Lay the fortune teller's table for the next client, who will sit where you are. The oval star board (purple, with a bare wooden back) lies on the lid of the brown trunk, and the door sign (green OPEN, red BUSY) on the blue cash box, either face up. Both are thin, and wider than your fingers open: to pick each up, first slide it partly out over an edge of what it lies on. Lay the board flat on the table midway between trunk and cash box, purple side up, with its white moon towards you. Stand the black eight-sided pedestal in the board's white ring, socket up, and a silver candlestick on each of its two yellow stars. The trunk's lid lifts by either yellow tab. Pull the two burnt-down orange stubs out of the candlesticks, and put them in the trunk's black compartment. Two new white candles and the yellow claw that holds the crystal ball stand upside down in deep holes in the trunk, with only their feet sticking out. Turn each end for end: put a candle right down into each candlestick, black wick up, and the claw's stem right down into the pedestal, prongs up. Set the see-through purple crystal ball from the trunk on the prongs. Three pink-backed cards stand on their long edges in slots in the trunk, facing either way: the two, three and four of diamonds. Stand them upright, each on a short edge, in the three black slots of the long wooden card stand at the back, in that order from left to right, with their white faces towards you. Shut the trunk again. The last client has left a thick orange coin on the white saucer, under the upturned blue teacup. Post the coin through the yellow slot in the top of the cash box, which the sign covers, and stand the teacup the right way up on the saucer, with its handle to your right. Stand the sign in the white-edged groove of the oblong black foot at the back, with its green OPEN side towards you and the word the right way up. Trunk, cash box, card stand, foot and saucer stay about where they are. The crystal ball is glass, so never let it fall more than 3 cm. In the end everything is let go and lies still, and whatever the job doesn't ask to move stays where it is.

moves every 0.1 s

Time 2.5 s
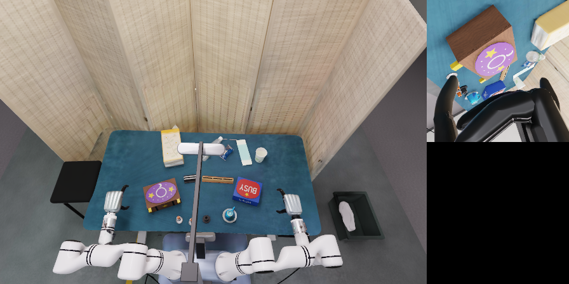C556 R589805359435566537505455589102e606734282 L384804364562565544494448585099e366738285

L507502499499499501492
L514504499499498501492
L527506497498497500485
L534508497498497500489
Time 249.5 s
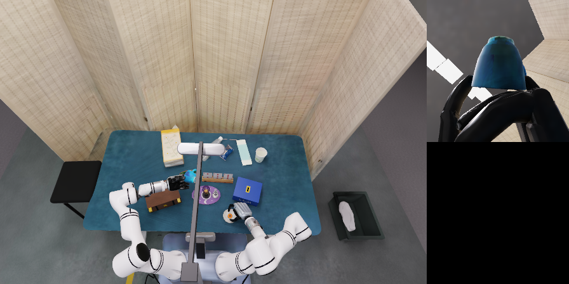C556 R526844352420559486483500599043e591756310 L467778383553419526565558549060e408737339

R500508500
R500506499
R501507500
R500508500
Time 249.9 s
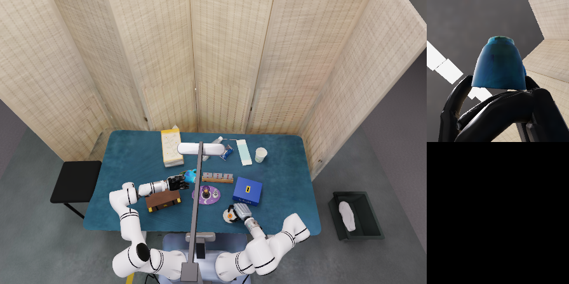C556 R526847351420559486483500599043e590758310 L467778383553419526565558549060e408737339

R500505500
R500504500
R501506500
R501505499499500499474
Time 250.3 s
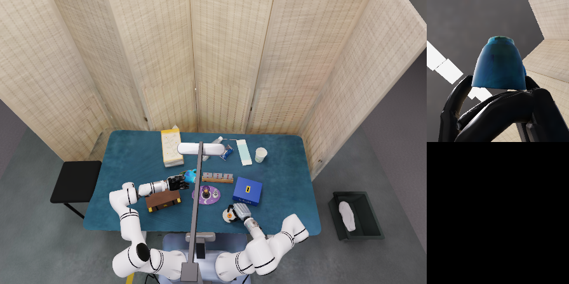C556 R525848352420558486483499599034e590759310 L467778383553419526565558549060e408737339

R502504498498500499474
R502502500499501499493
R501501500500500499494
R501501501500500500494
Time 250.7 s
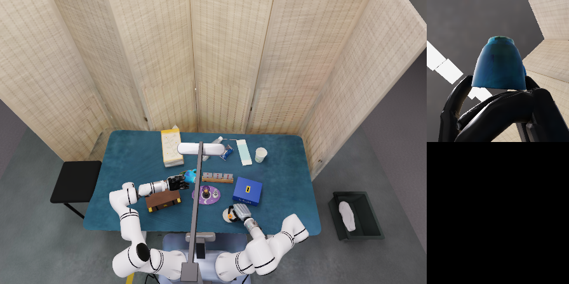C556 R525849351420558486483500599026e590759310 L467778383553419526565558549060e408737339

R501501501500500500494
R501501500500500499504
hold
hold
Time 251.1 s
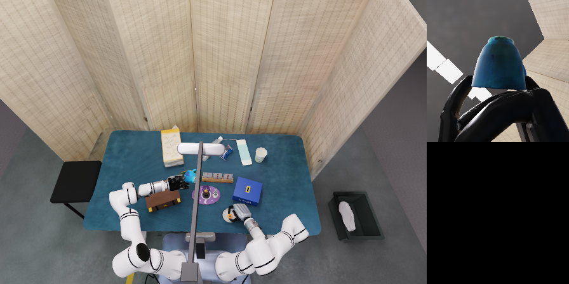C556 R525849351420559486483500599026e590759310 L467778383553419526565558549060e408737339

hold
hold
R501497500
R501493500
R501484502500501499500
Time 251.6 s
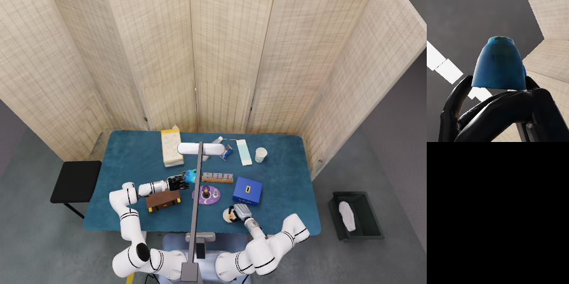C556 R526848351421559486483502599026e590758310 L467778383553419526565558549060e408737339

R500477504501501498500
R504475511501503494500
R508476514500504489500
R510477518500506486500
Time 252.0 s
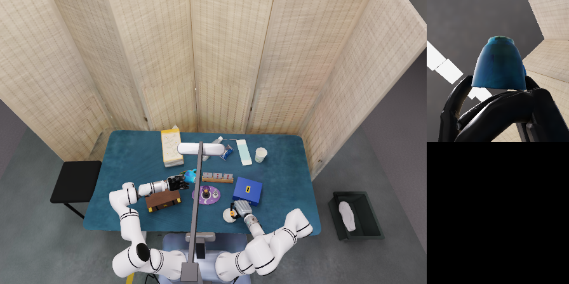C556 R529840354429570488487504599026e591751314 L467778383553419526565558549060e408737339

R512479521500506483500
R512481521500506482500
R512481521500506482500
R512483519500506482500
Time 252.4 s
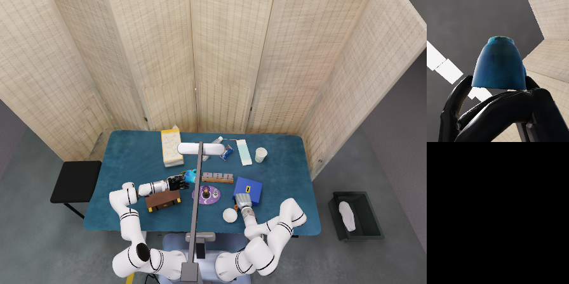C556 R535833361450586492496507600026e584746324 L467778383553419526565558549060e408737339

R510484519500505482500
R510486518500504482500
R510487519500504482500
R511488519500505481500
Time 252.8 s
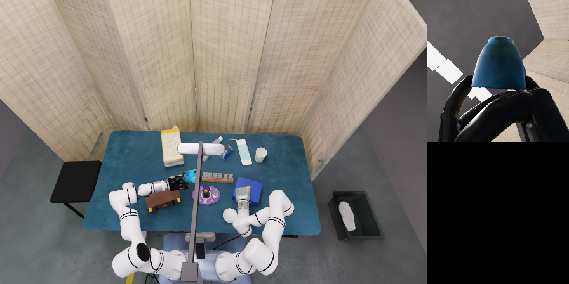C556 R540829368476597493504508600026e573744333 L467778383553419526565558549060e408737339

R510488519500505481500
R509490518499504482500
R510491518499504482500
R510492518499505481500
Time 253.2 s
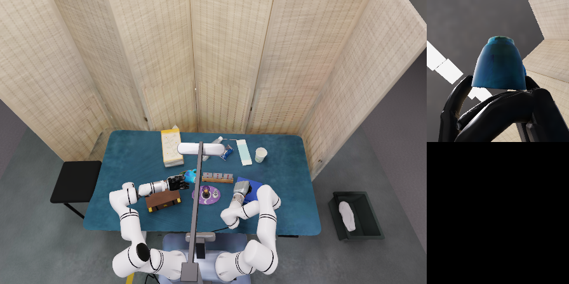C556 R545826376504600491513508599026e559743339 L467778383553419526565558549060e408737339

R509493517499505481500
R509494517499505482500
R510495517499505482500
R509497516500506483500
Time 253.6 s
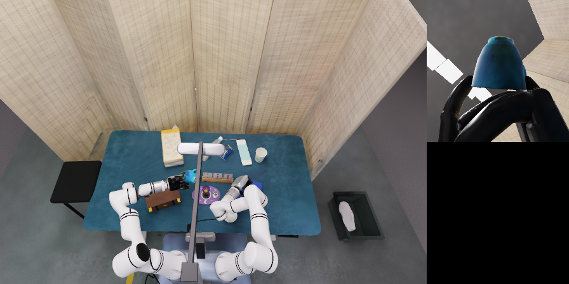C556 R551824383530595488522505597026e546746340 L467778383553419526565558549060e408737339

R507499514500505485500
R504499510499503489500
R502502508500502493500
R502504506500502494500
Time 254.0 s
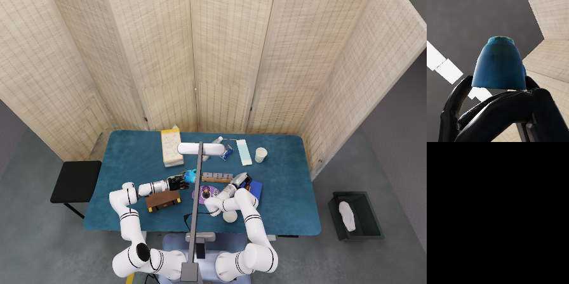C556 R553824386543589485528502596026e537751339 L467778383553419526565558549060e408737339

R502505505500502495500
R502504505500501496500
R501504503500501497500
R500506502
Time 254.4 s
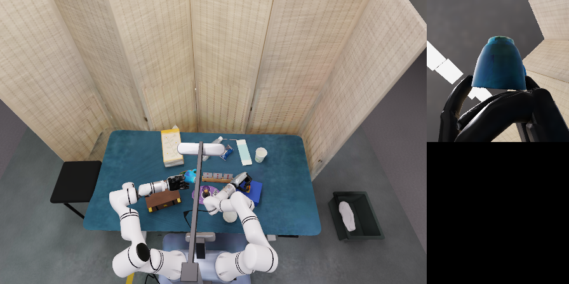C556 R554827388547587483531502595026e533755337 L467778383553419526565558549060e408737339

R499506502
R499502501
hold
R500498501
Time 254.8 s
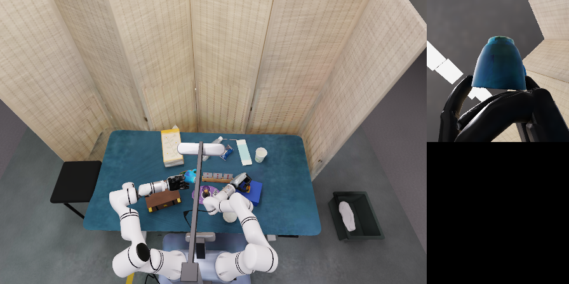C556 R554828388546587483531502595026e533756336 L467778383553419526565558549060e408737339

R500498501
R500498501
hold
hold
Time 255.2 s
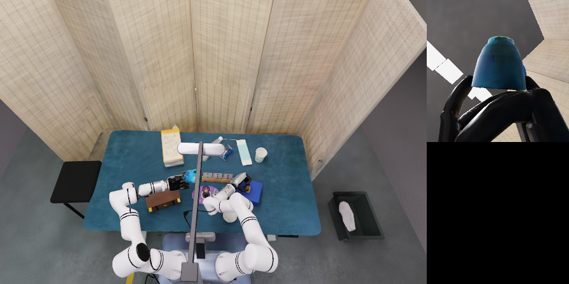C556 R554828388547587484530501595025e532756336 L467778383553419526565558549060e408737339

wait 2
R501501501
R501503501
R501507501
R500509500500501500500
R500507500
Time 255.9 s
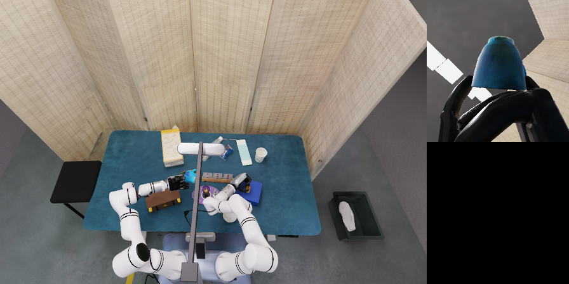C556 R554830388547587484531501595025e532758335 L467778383553419526565558549060e408737339

R500506500
R500507500
R500506500
R500505500
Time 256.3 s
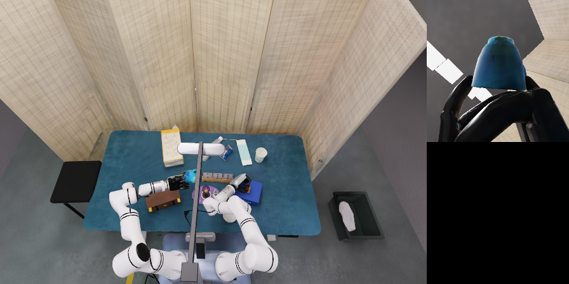C556 R554832388547587484531501595025e531760334 L467778383553419526565558549060e408737339

R500504500
R500503500499500500526
R500502500499500500526
R500500500500501500514
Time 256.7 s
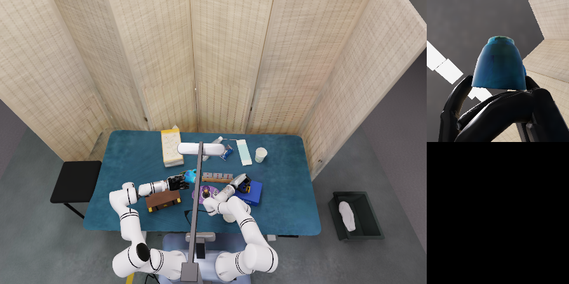C556 R554833389547587484531501595037e530760334 L467778383553419526565558549060e408737339

R500501499500500500505
R499502499
hold
hold
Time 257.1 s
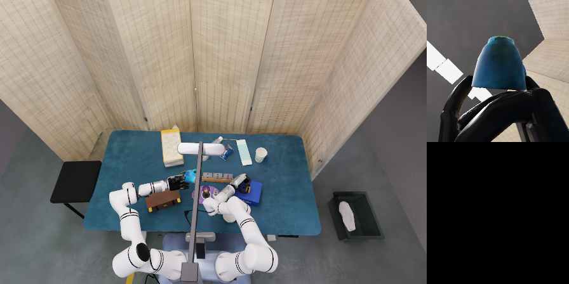C556 R554833389548586484531501595038e530760334 L467778383553419526565558549060e408737339

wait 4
R500495499 L502502499503500501500
R500490499 L504503498506500502500
R501478500 L507506496510499504500
R501469501501501500500 L511508495514499505500
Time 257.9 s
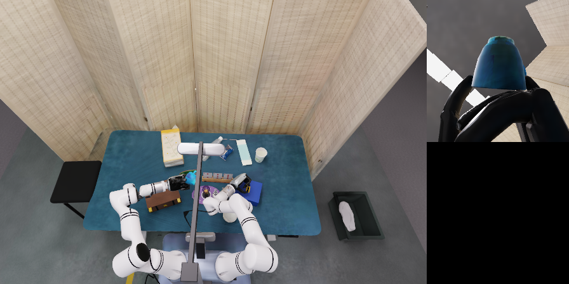C556 R554828388547587483531502595038e533756336 L469781381557419516562555556060e408737339

R500469501504498504500 L513509495516499506500
R499474499505496506500 L514510495518498506500
R500482496507494509500 L515511494517498506500
R498487496509492512500 L515511494516499507500
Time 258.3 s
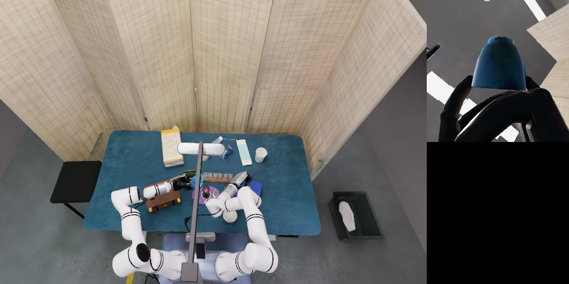C556 R551820386536593493523499597038e542747340 L474785378565424495556544570060e410737340

R499489495508490512500 L515511494517499507500
R499489496508490512500 L515511494517499507500
R498490495508490512500 L516511493516499507500
R498490494508490513500 L516511492516500508500
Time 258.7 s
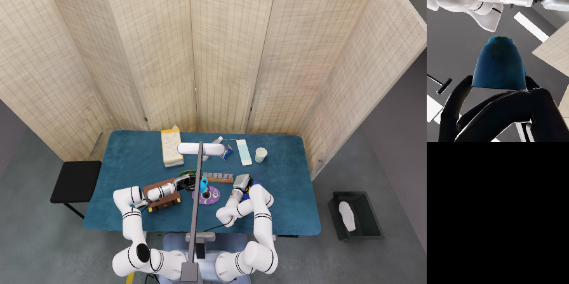C556 R549818384516598507510492599038e555743340 L480790375574437477551530581060e412737340

R497490494507490513500 L517511492516500508500
R497490494506489513500e526486495 L517512492516500508500
R496489494505489513500e527484493 L518512492516501508500
R497490493504488513500 L518513491516501509500
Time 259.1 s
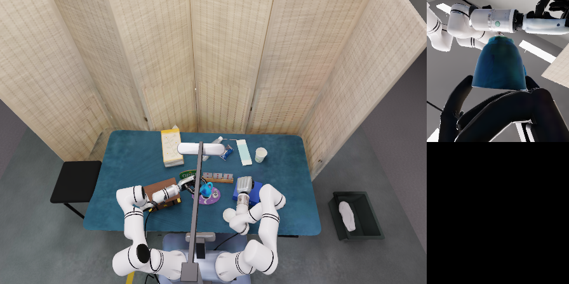C556 R546814381493599514497485599039e566738337 L487796372581456462548516586060e415737341

R495490493503488514500 L519513491516501509500
R495490492502488513500 L519513490515501509500
R494489492501488513500 L520514490514502510500e508499501
R494490491500488513500 L520514490514502510500e509498502
